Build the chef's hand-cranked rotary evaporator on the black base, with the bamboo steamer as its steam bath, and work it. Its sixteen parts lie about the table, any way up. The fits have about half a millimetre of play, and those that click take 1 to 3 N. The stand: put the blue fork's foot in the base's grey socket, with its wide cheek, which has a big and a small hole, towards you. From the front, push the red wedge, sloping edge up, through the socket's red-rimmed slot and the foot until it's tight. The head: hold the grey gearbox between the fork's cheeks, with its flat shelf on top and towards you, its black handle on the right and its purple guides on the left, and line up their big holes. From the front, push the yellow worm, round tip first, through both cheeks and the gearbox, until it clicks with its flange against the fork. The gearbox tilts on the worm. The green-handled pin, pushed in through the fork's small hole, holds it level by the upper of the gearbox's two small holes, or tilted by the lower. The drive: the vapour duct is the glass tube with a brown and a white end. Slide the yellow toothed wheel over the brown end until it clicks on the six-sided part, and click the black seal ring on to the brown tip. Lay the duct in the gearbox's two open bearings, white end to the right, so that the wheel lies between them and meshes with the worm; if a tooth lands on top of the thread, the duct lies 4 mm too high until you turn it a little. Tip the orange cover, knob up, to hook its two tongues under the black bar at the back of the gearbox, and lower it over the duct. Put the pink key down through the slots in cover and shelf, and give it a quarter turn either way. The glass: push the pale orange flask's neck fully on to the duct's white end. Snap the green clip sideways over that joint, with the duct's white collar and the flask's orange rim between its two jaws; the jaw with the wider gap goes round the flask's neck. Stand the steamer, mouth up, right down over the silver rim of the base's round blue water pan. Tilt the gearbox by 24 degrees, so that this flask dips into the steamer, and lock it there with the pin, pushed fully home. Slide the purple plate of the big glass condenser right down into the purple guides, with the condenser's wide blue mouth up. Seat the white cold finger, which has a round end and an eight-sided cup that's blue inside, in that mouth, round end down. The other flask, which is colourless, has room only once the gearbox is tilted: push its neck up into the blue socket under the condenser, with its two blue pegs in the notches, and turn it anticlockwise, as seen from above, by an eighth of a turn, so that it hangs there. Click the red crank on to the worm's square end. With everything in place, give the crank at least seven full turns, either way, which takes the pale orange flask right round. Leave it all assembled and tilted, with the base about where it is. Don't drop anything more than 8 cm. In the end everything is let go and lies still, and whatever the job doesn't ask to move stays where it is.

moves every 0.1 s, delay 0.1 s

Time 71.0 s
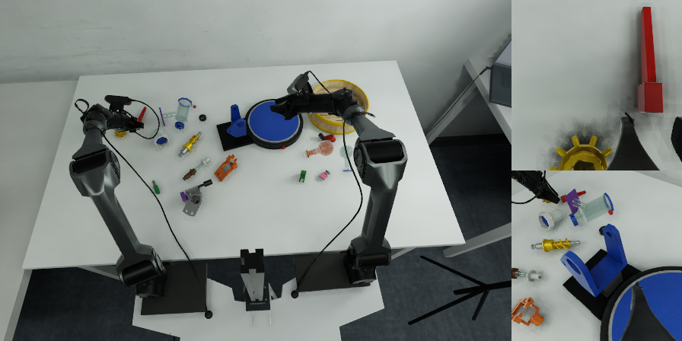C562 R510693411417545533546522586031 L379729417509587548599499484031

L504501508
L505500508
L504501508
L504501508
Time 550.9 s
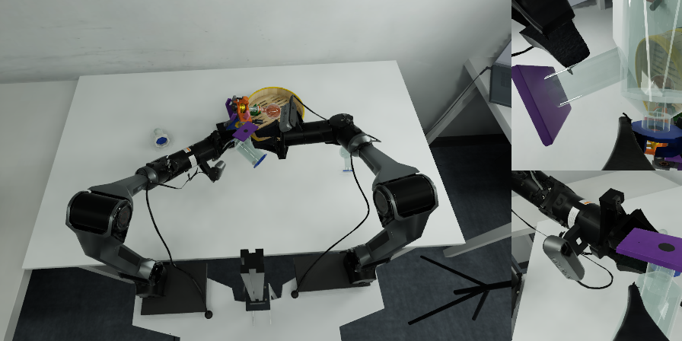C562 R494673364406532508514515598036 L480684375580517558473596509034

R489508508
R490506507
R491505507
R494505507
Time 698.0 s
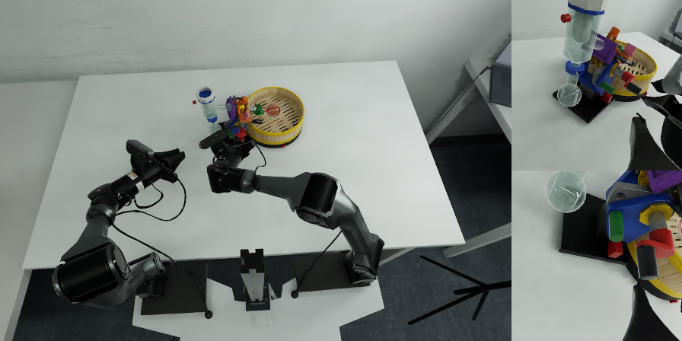C562 R481701376515561578583449524029 L442682359564527572577477440015

R500498489
R501499492
R500500495
R500500496
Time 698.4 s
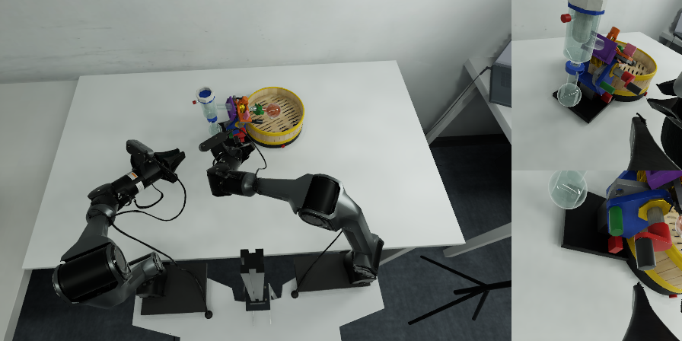C562 R481701374514561578583450524029 L442682359564527572577477440015

R500500497
R500500497
R500500497
R500500498
hold
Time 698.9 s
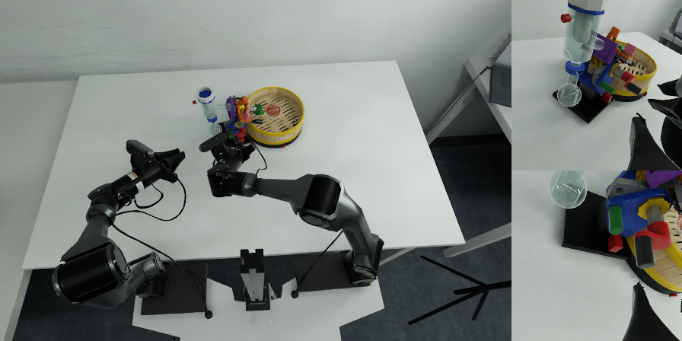C562 R481700374514561578583450524029 L442682359564527572577477440015

hold
hold
hold
hold
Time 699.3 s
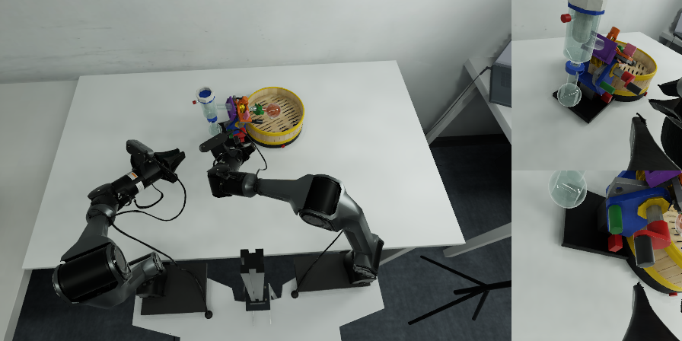C562 R481700374514561578584450524029 L442682359564527572577477440015

hold
hold
hold
hold
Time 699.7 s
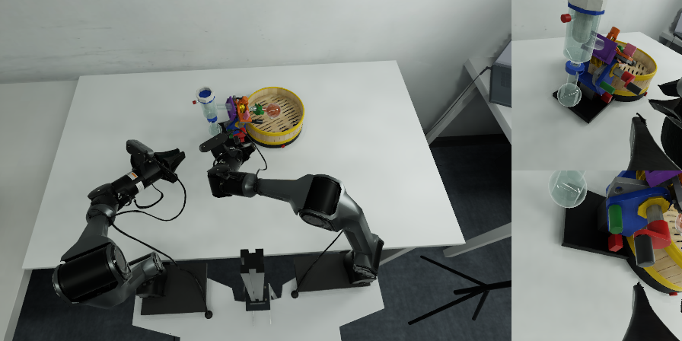C562 R481701374514561578584451524029 L442682359564527572577477440015

hold
hold
hold
hold
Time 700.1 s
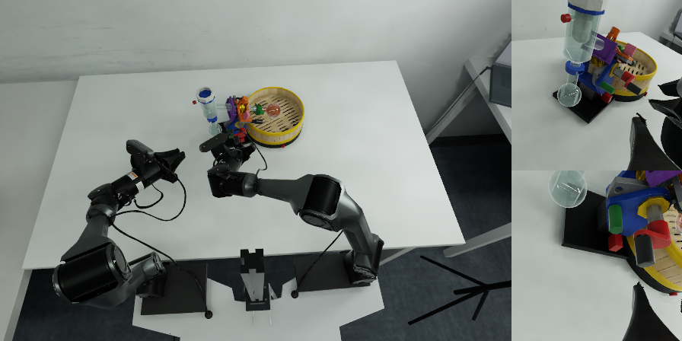C562 R481701374514561578584451524029 L442682359564527572577477440015

done
